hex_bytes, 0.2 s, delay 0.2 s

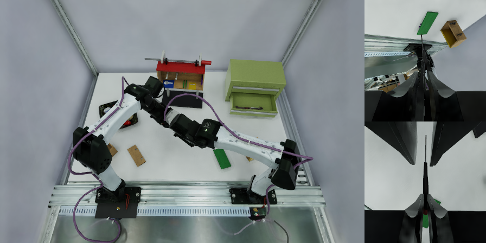R 25 762 386, -23 80 56, 61 -33 72, 8. L -33 740 423, 57 82 -4, 62 -40 67, 17. Camera 951, -1 86 51, 100 1 0

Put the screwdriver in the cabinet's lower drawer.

8028027FD800800800FFF8037FD807800800800D24
